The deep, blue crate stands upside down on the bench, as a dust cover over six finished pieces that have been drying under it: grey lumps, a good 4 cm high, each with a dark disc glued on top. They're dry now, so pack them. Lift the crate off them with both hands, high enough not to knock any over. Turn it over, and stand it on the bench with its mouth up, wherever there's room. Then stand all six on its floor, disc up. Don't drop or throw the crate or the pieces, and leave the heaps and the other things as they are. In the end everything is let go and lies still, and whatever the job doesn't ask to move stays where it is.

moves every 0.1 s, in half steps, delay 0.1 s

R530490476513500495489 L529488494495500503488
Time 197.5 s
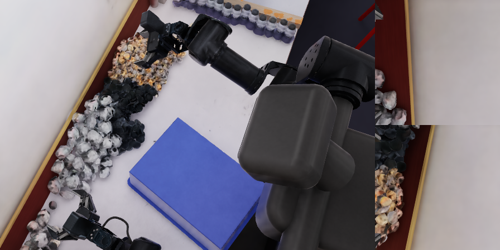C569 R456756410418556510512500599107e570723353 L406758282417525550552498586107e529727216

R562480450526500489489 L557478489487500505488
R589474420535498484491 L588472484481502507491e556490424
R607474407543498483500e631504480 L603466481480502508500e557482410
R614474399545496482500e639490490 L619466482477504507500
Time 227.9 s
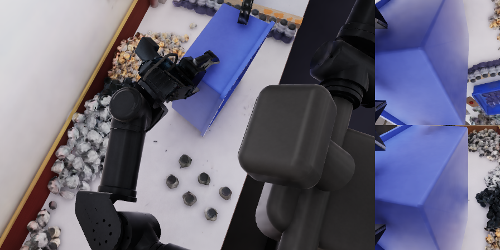C569 R540706397479570431519572567092e605633400 L516707361554570547552428546091e474678257

R486488473489496505500 L522482507506502495500
R486488473489496505500 L521482505506504495500
R485486472489496505500 L521482505505504493500
R485486472489498505500 L519480506504502494500
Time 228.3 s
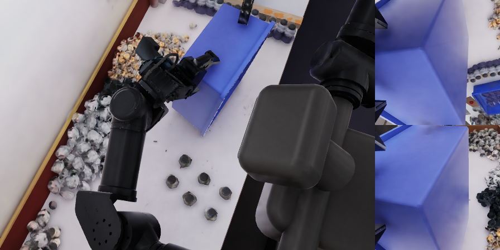C569 R540706397480570432519571567092e605633400 L516707361554570547553428546091e474678257

R486488473489498505500 L520480508504502494500
R486488473488496506500 L520482508504502494500
R486488473488496506500 L521482505505502493500
R485488474489498505500 L521482505506502495500
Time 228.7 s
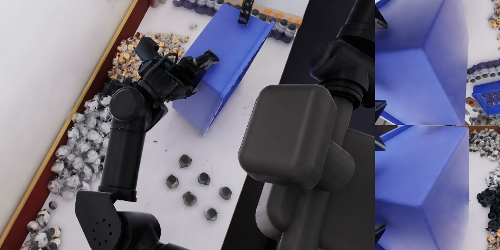C569 R540706397480570431519572567092e605633400 L516707361554570547552428546091e474678257

R485488474490498507500 L519480506506504495500
R484488472490498507500 L519480506504504494500
R486488473489496505500 L518480509504502494500
R488488472489496505500 L520480508504502495500
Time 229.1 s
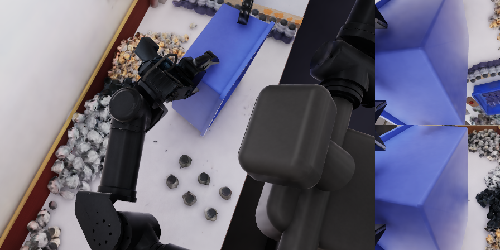C569 R540706397480570431519572567092e605633400 L516707361554570547552428546091e474678257

R486488473489498505500 L522482507504502495500
R486488473489498505500 L522482507506504495500
R486486473489496505500 L521482505505504493500
R486486473489496505500 L520480508504502494500
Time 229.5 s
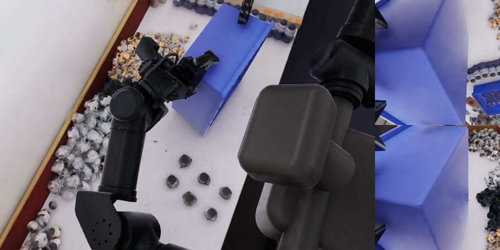C569 R540706397480570432519571567092e605633400 L516707361554570547553428546091e474678257

R486488473489498505500 L520480508504502494500
R486488473489498505500 L519482506504502495500
R486488473489498505500 L521482505504504495500
R486488473489496505500 L521482505506504495500
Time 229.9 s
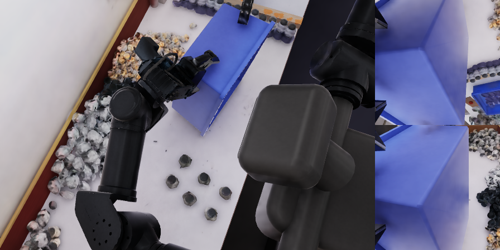C569 R540706397480570432520571567092e605633400 L516707361554570547552428546091e474678257

R486488473489496505500 L519482506505502493500
R486488473488498506500 L520482508504502494500
R485488472488498506500 L519482506504502494500
R485488472489498505500 L519482506504502495500
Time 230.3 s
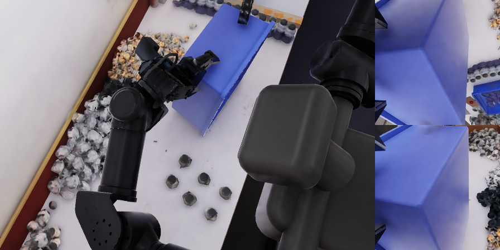C569 R540706397480570431520571567092e605634400 L516707361554570547552428546091e474678257

R486488473489496505500 L519480506504502495500
R486486473489496505500 L521480505505504493500
R485488472488496508500 L519482506505504493500
R485488472488498508500 L517482507504502494500
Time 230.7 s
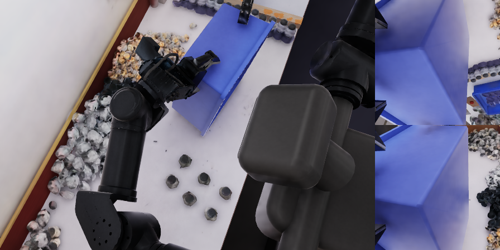C569 R540706397480570432519571567092e605634400 L516707361554570547552428546091e474678257

R488486472489498505500 L520480508504502495500
R488488472488498504500 L522480507504502495500
R488488472489496505500 L522480507506504495500
R486488473489496505500 L519482506506504495500
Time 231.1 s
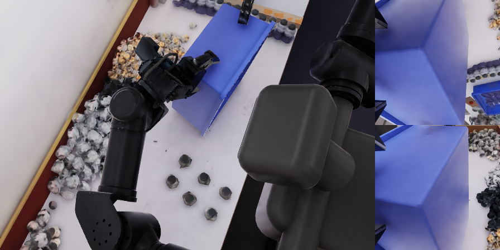C569 R540706397480570431520572567092e605633400 L516707361554570547552428546091e474678257

R486488473489496505500 L519482506504502494500
R486488473489496505500 L520482508504502494500
R486488473489498505500 L520482508504502495500
R486488473489498505500 L519482506504502495500
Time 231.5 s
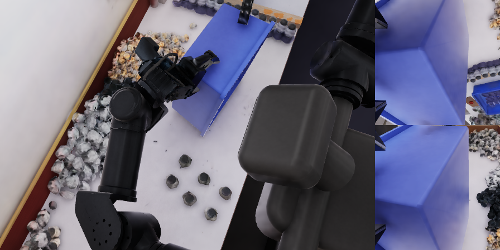C569 R540706397480570431519571567092e605633400 L516707361554570547552428546091e474678257

R486488473489498505500 L521482505504504495500
R486488473489496505500 L521482505506504495500
R486488473489496505500 L519482506505502493500
R485488472489498505500 L519482506504502494500
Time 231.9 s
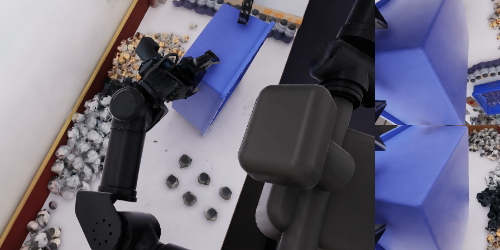C569 R540706397480570432520571567092e605633400 L516707361554570547552428546091e474678257

R485488472488498506500 L519480506504502494500
R486486473488498506500 L519480506504502494500
R486486473489496505500 L520480508506502495500
R486488473489496505500 L520480508506502495500
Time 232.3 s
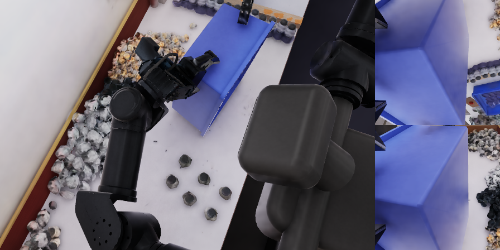C569 R540706397480570432520571567092e605634400 L516707361554570547552428546091e474678257

R485488472490496507500 L519480506505504493500
R487488471488498506500 L519480506504504494500
R488488472488498506500 L519480506504502494500
R488488472489498505500 L520480508504502495500
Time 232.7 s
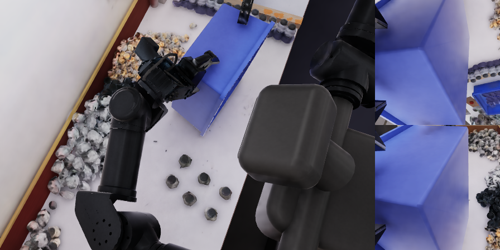C569 R540706397480570432519571567092e605633400 L516707361554570547552428546091e474678257

R488488472489496505500 L522480507506502495500
R486488473489496505500 L522482507506502495500
R486488473489496505500 L521480505505504493500
R485488472489498505500 L519480506505504493500
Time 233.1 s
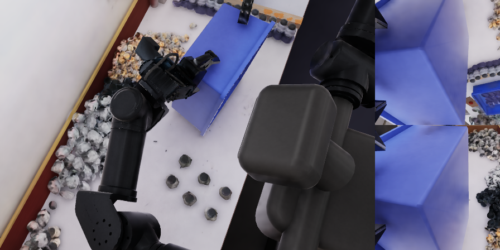C569 R540706397480570432519571567092e605633400 L516707361554570547553428546091e474678257

R494482467489498505500 L525476501504502494500
R505476461489496505500 L536470495504502495500
R525474449489496505500 L556470478504502495500
R540476437489498505500 L570472466504502494500
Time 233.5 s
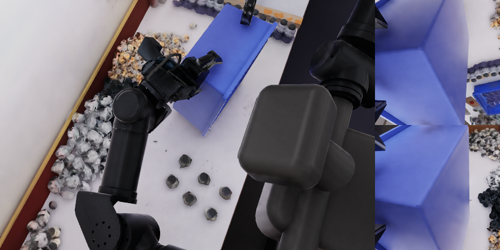C569 R543705395480570432519571568092e607630398 L519706360553570547553429547091e474679256

R550484431489498505500 L582482458505504493500
R552492431489496505500 L582490458506502495500
R541500436490498503500 L570502462504502495500
R532506443490498503500 L559510470502504495500
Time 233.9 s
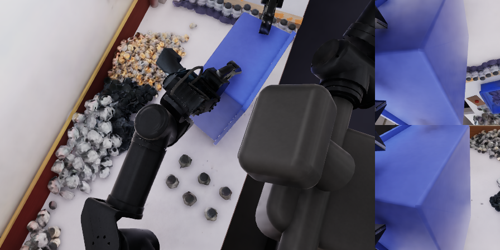C569 R556706386481570432519571568092e615621391 L532706350553570548552428546091e473684249

R499506467489498505500 L525510492
R500500500500500500500 L500500500500500500500
R500500500 L500500500
R510496493 L517496498
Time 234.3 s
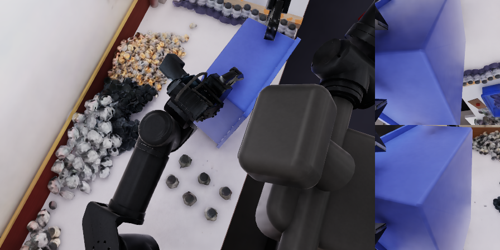C569 R557707385480570431518572567089e617619389 L531707349551571548553430547088e473685247

R508496489 L516494496
R502496490 L512494496
R498496492 L506496499
R498496492 L506496499
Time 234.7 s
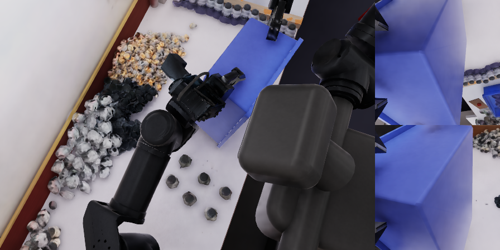C569 R559706385480571432519571568088e617619388 L532707349552571547553430547087e473685248

R491498496 L502498504
R486498498 L495498507
R472502507 L482500518
R462504513 L473502525
R454506515496500502514 L466506531502498499514
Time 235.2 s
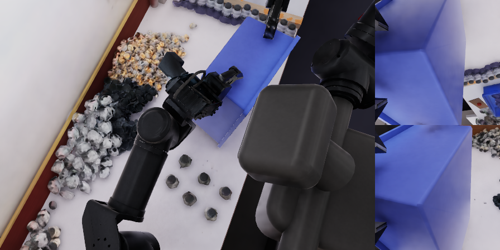C569 R555707388480571432519570568088e615621391 L529707352552571547553430547087e474684249

R451508514 L464508534
R450514517 L460512536
R453518522498500501495 L455516539499498503494
R455518518498500501495 L460516536499498503495
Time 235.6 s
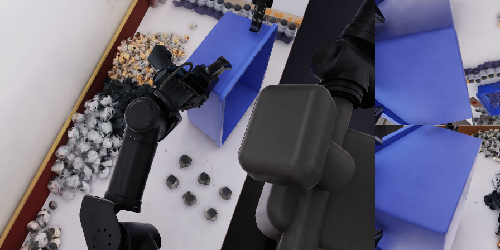C569 R545709392480570432519571568101e610629397 L521710359553570548553429547100e474682254

R457518513 L465516533
R459514508 L473514527
R461514502495498503500 L473518523
R471512497495498503500 L483516515
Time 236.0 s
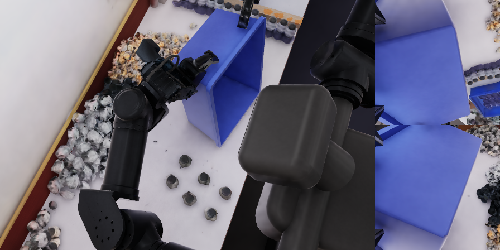C569 R539712397480572433519570569100e605636401 L515712364552570548553429547099e475679258

R500500500500500500507 L500500500500500500507
R500500500 L500500500
R504500491 L506500499
R506498490 L505500497500500500514
